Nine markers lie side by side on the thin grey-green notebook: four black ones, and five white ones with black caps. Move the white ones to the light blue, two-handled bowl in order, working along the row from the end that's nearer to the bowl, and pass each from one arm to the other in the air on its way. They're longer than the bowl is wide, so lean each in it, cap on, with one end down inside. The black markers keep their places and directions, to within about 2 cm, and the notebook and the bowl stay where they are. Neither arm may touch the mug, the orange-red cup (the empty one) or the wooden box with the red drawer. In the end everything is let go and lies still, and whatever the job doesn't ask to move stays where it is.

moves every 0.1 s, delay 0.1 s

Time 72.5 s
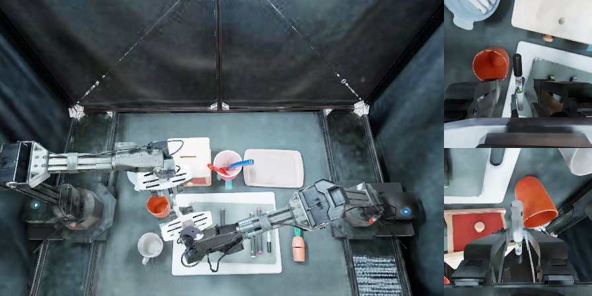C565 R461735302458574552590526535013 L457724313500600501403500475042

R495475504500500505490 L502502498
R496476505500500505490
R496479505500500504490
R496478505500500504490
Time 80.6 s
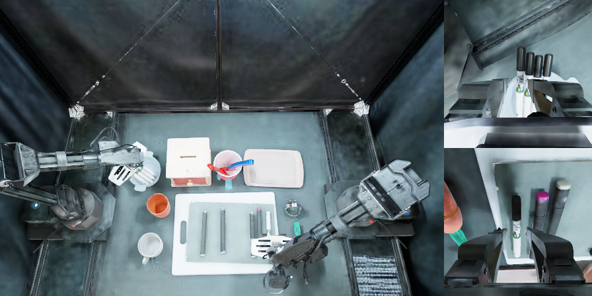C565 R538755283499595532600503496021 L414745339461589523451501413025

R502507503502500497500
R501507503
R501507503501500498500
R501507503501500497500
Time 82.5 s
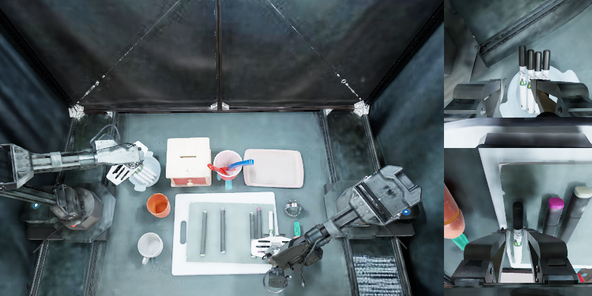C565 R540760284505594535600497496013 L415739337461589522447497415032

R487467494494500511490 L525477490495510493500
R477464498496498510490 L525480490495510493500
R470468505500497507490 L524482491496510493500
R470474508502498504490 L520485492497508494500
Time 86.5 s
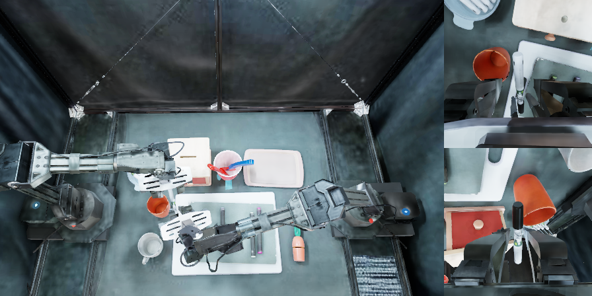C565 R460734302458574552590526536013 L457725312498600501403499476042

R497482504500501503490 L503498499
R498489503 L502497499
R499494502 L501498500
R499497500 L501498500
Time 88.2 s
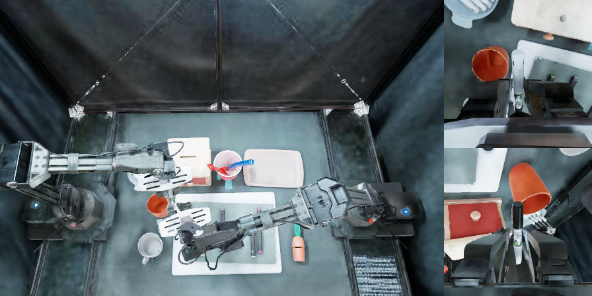C565 R460728304456573553589529534013 L457725312500600501403500476012

L501500500500500500489
L501500500500500500489
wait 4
R500500500500499500519
R500500499500499500519
R501498499500500500514 L501500501
R505497499
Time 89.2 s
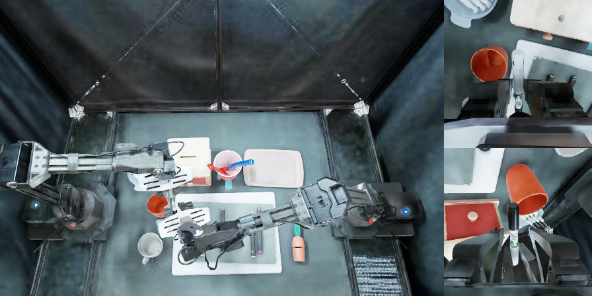C565 R459728303454572552588530535029 L458725312500600501403501476012

R509491495 L497499506
R513484490 L497497511
R520480486 L491495522501497501490
R527482486 L485494531503494502490
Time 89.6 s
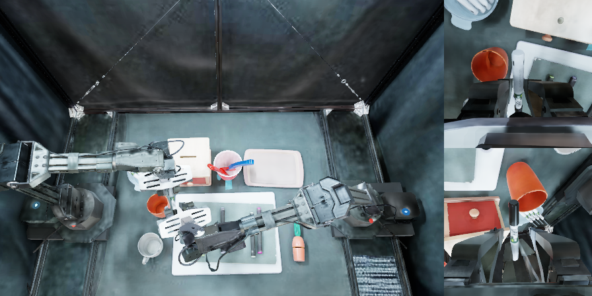C565 R460724302454572552589531535030 L457724314500600501403500476012

R531484490 L478494535505491503490
R534487494 L474497534506490504490
R535489496 L470500532506489505490
R535491497 L467502531506488506490
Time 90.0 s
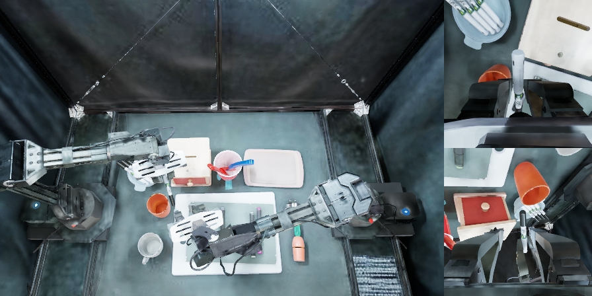C565 R469718299454572552588531536030 L452722324498600506406500466012

R535492497 L466502530507487506490
R536493498 L465502530507486506490
R536494497 L465503529507486507490
R536495498 L465504529507486507490
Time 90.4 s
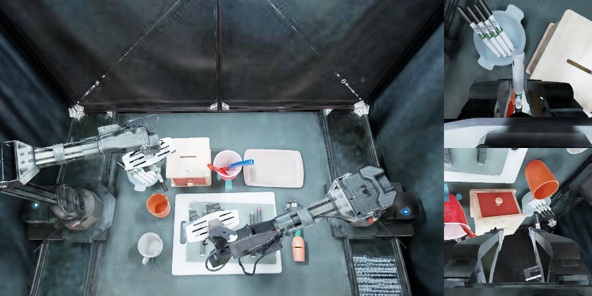C565 R480713298454572552588531535030 L442722335491599513412498452012

R536496499 L465506528508486507490
R536496499 L465508527508485507490
R536497500 L465514526508484508490
R536498500 L466518525508484508490
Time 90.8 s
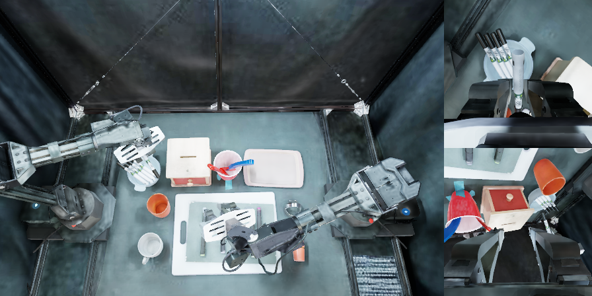C565 R489709298453572551588532536030 L434723343483597519421498439012

R536498499 L470525522508485508490
R535498499 L474530518507486508490
R525502500 L482524510504491507490
R523503501 L486524506503493506490
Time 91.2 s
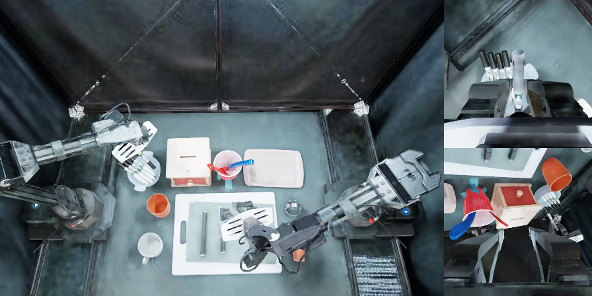C565 R501705298453572551588532536030 L425730351473593524436501423012

R522505501501501498500 L489526503502494506490
R522504500501501498500 L490526502502494506490
R517506500502501497500 L490521501501496505490
R516507500502502497500 L491518499501497504490
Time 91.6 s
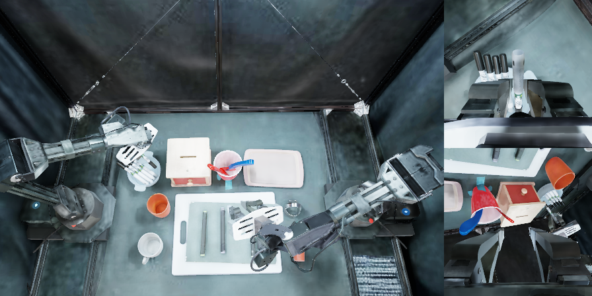C565 R507703298452572551587533536030 L424737353468591525442502419012

R515508500502502497500 L492516498500498504490
R514507501501502497500 L492515498500498504490
R513507501501501497500 L492514498500499504490
R513508501501501497500 L493514497500499504490
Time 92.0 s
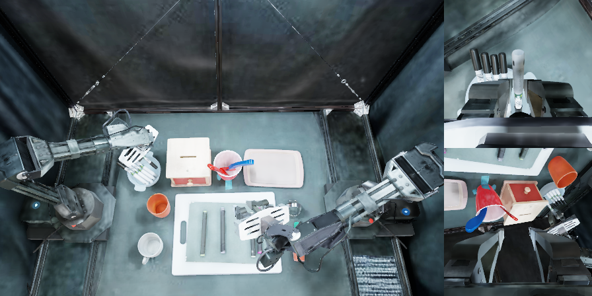C565 R510702298452571551587533536030 L424740353467591525445503417012

R513508499501501497500 L493513497500499504490
R512508499502502496500 L493512497500499504490
R509509500502502496500 L493510497500500504490
R507511500501501497500 L493507497499500504490
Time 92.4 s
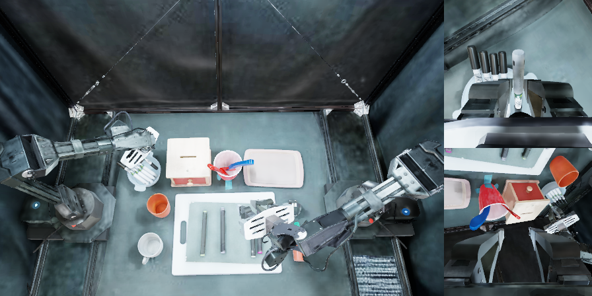C565 R513701298452571551587533536030 L423743353465590526446503416012

R505510501501501497500 L493505496499500503490
R505511500501501497500 L493504497499501503490
R504511500501502496500 L493504497499501503490
R504511500501502497500 L493504497499501503490
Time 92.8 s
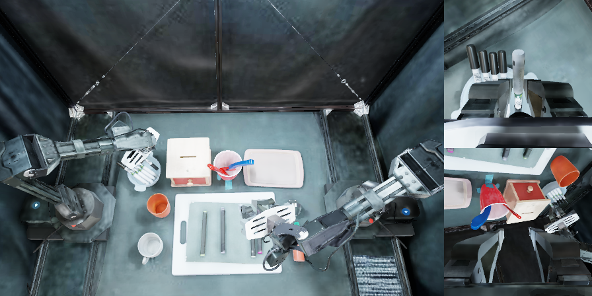C565 R514701298452572551587533536030 L423744353464590526446503416012

R502510500501501497500 L494503497
R502507500 L496502498
R501505499 L497501499
R500503500
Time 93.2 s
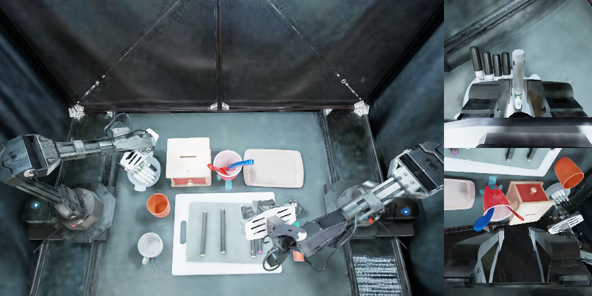C565 R515703298454572552588531535030 L422745353463589525446501416012

hold
hold
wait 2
L500500500500500500515
L500500500500500500515
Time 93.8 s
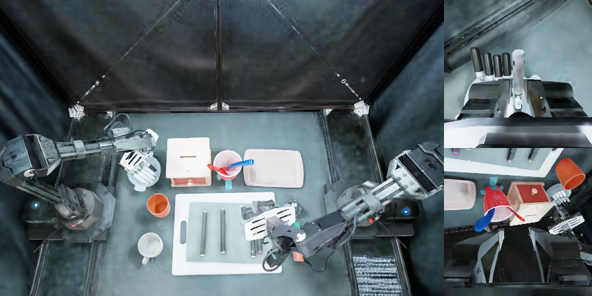C565 R515703298455572552589530535030 L422745353463589525446501416012

L500499499500500500512
L501498499
L505487497
L509477496
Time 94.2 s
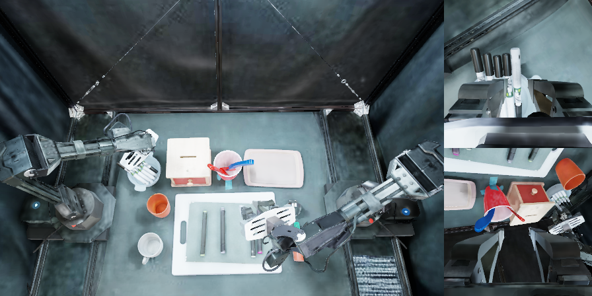C565 R515703298455572552589530535030 L421745352461589525446500416025

L512464496501500498510
L513455497501499497510
L511452497501499497506
L510451498501500497500
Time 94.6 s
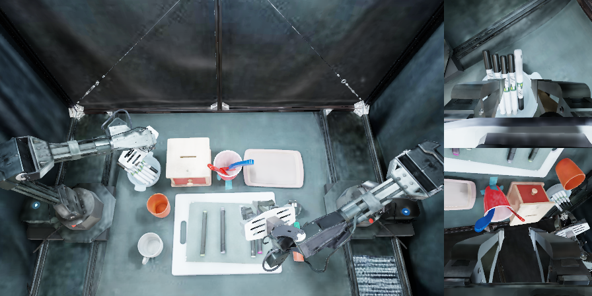C565 R515703298455572552589530535030 L423734350460588524446499416035

L508455500501500497500
L507460501501500497500
L505474501501499497500
L505485501502499496500
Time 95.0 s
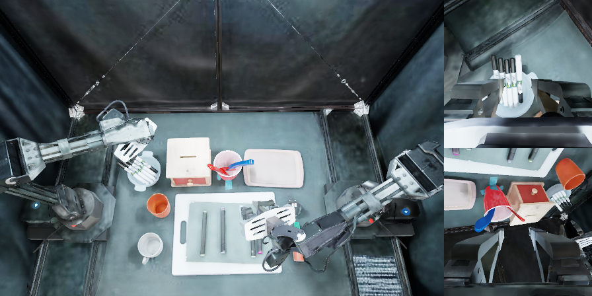C565 R515703298455572552589530535030 L424722350460588524446498416035

L505492501501500497500
L505493501501500497500
L505493502501500497500
L505494502501500497500
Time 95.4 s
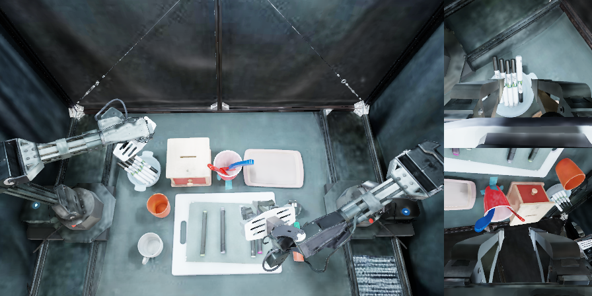C565 R515703298455572552589530535030 L424720350460588524446498416035

L504495501
L502497500
L501498500
hold
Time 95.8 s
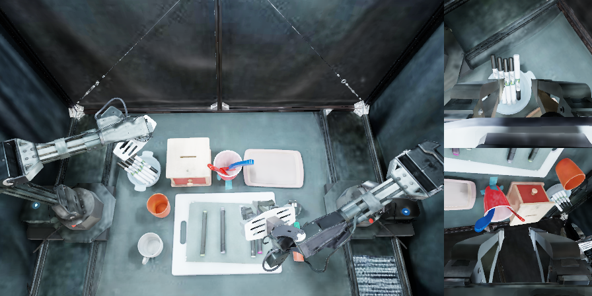C565 R515703298455572552589530535030 L425719350462589525446500416035

hold
hold
hold
hold
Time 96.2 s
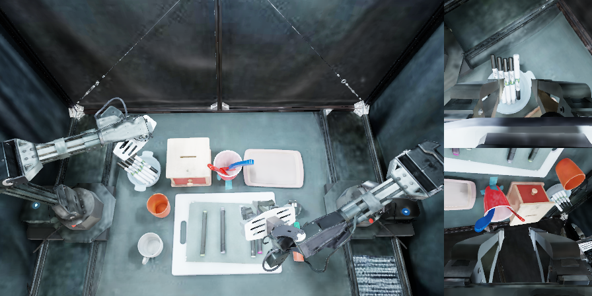C565 R515703298455572552589530535030 L425719350462589525446501416035

hold
hold
hold
hold
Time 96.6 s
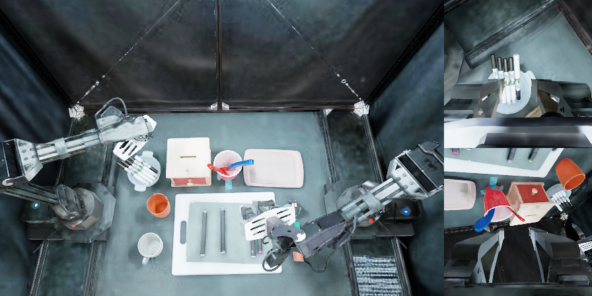C565 R515703298455572552589530535030 L425719350462589525446501416035

hold
hold
hold
hold
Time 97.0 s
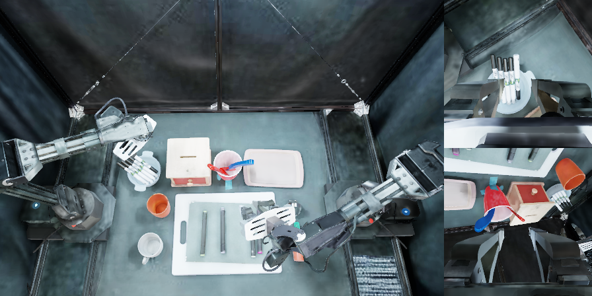C565 R515703298455572552589530535030 L425718350462589525446501416035

done
